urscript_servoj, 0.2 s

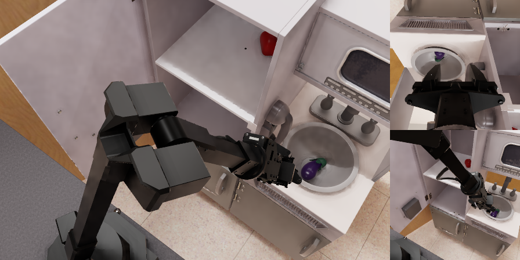R joints -28 23 33 46 14 -71, 326 -136 199, 47 -3 -88, 0 100 -4, 47. Camera 25 -172 827, 38 29 -88, 61 -80 0
servoj([-0.4904, 0.4032, 0.5804, 0.7987, 0.2502, -1.2462])
rq_move(43)

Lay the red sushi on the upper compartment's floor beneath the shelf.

servoj([-0.3468, 0.2051, 0.7681, 0.9018, 0.1992, -1.2594])
rq_move(42)
